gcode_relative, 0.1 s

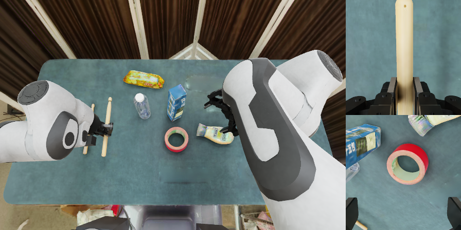R 447 -159 271, 1 43 -90, -74 -61 -29, 85. L 405 225 154, 1 -16 -99, -8 98 -16, 14. Camera 220 -35 847, 37 2 -93, 7 -100 1

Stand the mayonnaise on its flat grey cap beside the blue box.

T1 G91 G1 X0.3 Y-6.0 Z-5.2 A0.1 B0.9 C-2.0 S85.0
T2 G91 G1 X3.6 Y9.8 Z-7.7 A1.0 B0.1 C-0.1 S0.1
